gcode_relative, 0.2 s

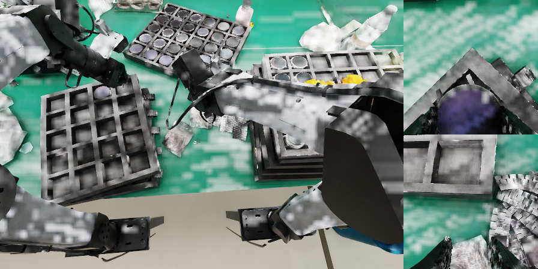R 386 -69 74, 61 -17 -77, -42 -90 -13, 33. L 423 203 129, 40 -20 -89, -52 -85 -4, 47. Camera 51 -2 547, 38 -6 -92, -7 -100 3

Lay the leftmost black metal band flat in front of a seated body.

T1 G91 G1 X0.0 Y0.5 Z0.3 A0.1 B0.0 C0.3 S32.3
T2 G91 G1 X0.0 Y0.0 Z0.0 A0.0 B0.0 C0.0 S43.9
